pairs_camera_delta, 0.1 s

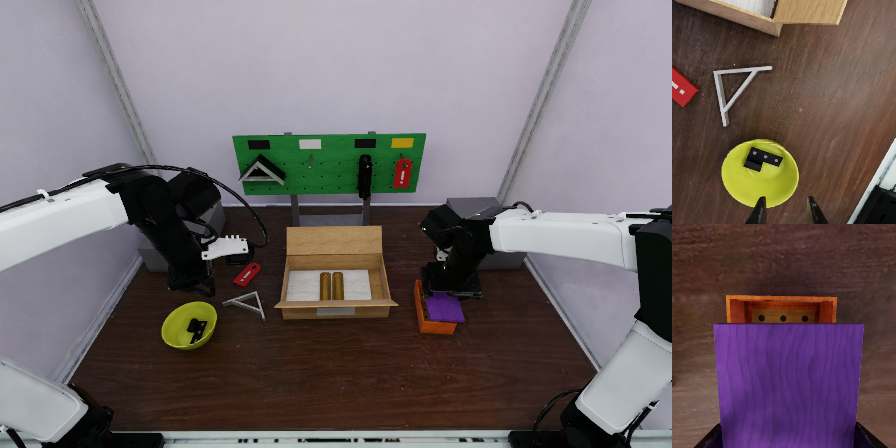R 243 163 717, 0 63 78, 100 4 -3, 73. L -243 122 602, 16 71 68, 33 61 -72, 24. Camera 664, 0 -77 -63

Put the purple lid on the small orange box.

R: position x=-3 y=+1 z=+8 rotation rx=+1.0 ry=+1.1 rz=-0.1 grip=-41 | L: position x=+0 y=+0 z=+0 grip=+1
